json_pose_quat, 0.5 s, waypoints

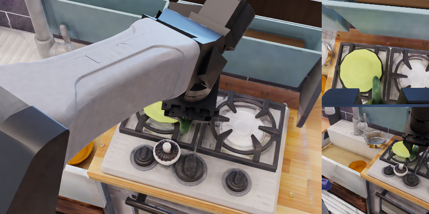R 328 -88 95, 47 9 -88, 13 -99 -3, 15. Camera -10 -146 628, 54 16 -83, 28 -96 0
{"arm": {"position": [0.328, -0.088, 0.095], "rotation": [0.030, -0.968, -0.061, -0.242], "gripper": 0.015}}

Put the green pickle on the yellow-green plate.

{"arm": {"position": [0.360, -0.060, 0.096], "rotation": [0.017, -0.963, -0.045, -0.264], "gripper": 0.011}}
